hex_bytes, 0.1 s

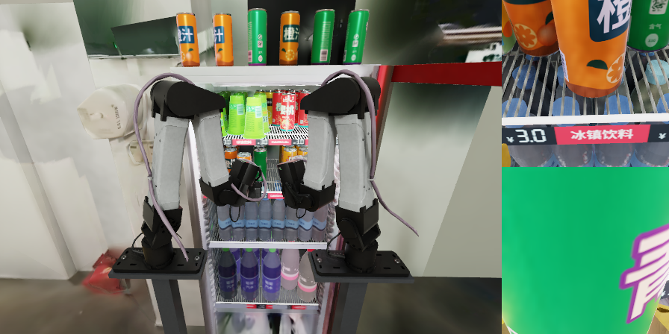R 166 359 709, 28 25 93, 96 -5 -27, 55. L -37 378 723, 3 35 94, 100 2 -4, 81. Camera 428, 0 38 92, 100 1 0

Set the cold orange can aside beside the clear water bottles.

80982380E7CF7FF812D80801806820800800800260
